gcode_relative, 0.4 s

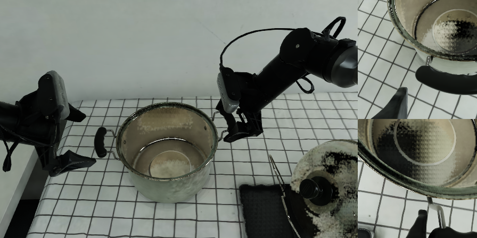R 403 -56 140, 7 51 -86, 98 10 14, 79. L 326 233 191, 35 -54 -76, -92 -35 -17, 100. Camera 17 34 572, 68 3 -73, 0 -100 -4

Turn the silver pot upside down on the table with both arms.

T1 G91 G1 X-0.3 Y0.2 Z0.2 A0.0 B0.0 C0.0 S38.2
T2 G91 G1 X13.2 Y-9.7 Z-26.1 A-1.9 B2.2 C-1.8 S100.4
